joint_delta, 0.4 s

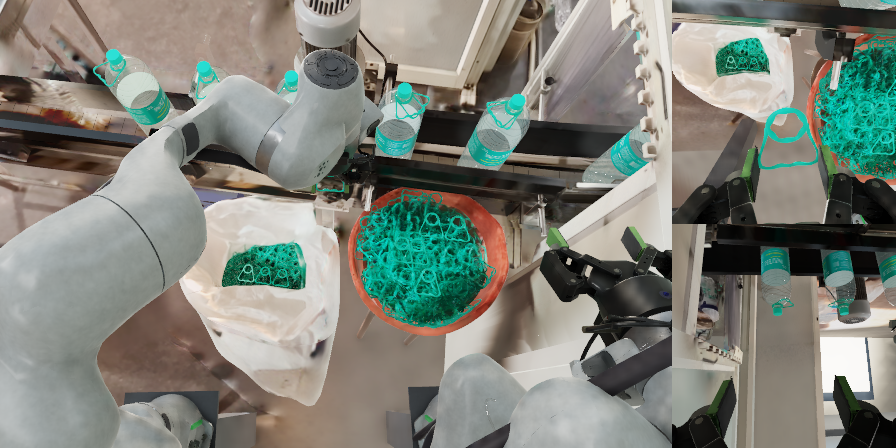R joints -50 -98 -1 -161 39 104 136, 239 -361 531, 83 -3 -56, 2 100 -2, 88. L joints -22 1 -16 -118 1 120 -35, 436 -41 272, 2 0 -100, -5 -100 0, 56. Camera 50 -33 1084, 35 -2 -94, -2 -100 1

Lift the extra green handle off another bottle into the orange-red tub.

L423601447488548607337486
